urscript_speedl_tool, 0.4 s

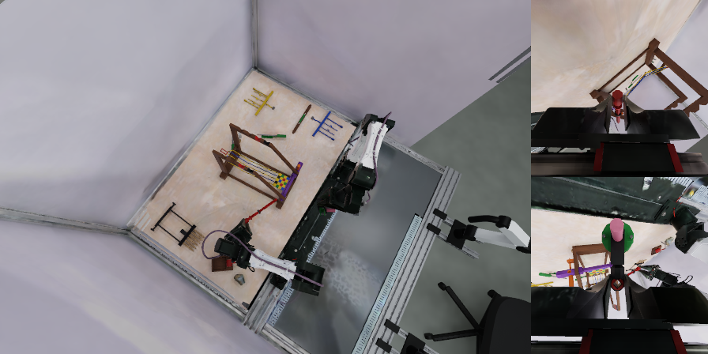R 251 1090 208, -40 90 -19, -24 -30 -92, 25. L -94 1173 122, -16 75 64, -56 -61 56, 20. Camera 1298, 1 96 28, 100 -1 0

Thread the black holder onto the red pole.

speedl(in_tool([0.010, 0.016, -0.022, -0.01, -0.28, -0.41]), a=5) # right
rq_move(255) # right
speedl(in_tool([-0.105, 0.009, -0.008, -0.35, -0.26, 0.24]), a=5) # left
rq_move(255) # left
